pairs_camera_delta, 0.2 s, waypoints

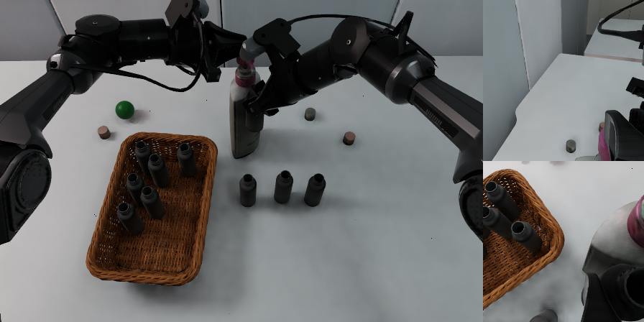R 26 -104 667, -56 17 81, 64 -53 55, 30. L 0 -187 626, 91 -12 41, 34 79 -52, 9. Camera 696, -1 -55 -84

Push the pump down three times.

R: position x=-3 y=-3 z=-5 rotation rx=+0.1 ry=-0.5 rz=-0.2 grip=-10 | L: position x=+1 y=+0 z=-1 rotation rx=+0.0 ry=+0.3 rz=-0.4 grip=-1
